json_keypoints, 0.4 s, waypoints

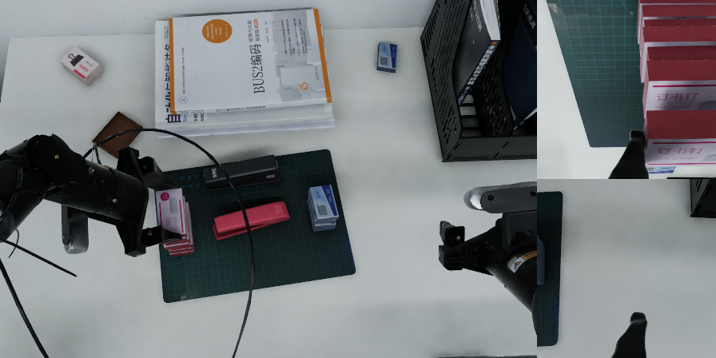R 200 -287 175, 61 4 -79, 6 -100 0, 74. L 252 118 123, 5 -49 -87, 99 11 -1, 68. Camera -3 -10 854, 38 -2 -93, -3 -100 0
{"right": {"points": [126.3, -291.4, 270.1, 196.5, -240.3, 174.9, 202.6, -333.9, 175.3]}, "left": {"points": [245.9, 176.8, 227.7, 295.4, 123.0, 122.9, 208.1, 113.4, 123.4]}}

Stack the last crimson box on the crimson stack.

{"right": {"points": [126.9, -291.7, 270.2, 196.5, -241.5, 174.3, 202.3, -334.0, 174.9]}, "left": {"points": [246.6, 175.2, 213.4, 293.9, 120.9, 109.2, 213.5, 111.3, 109.1]}}
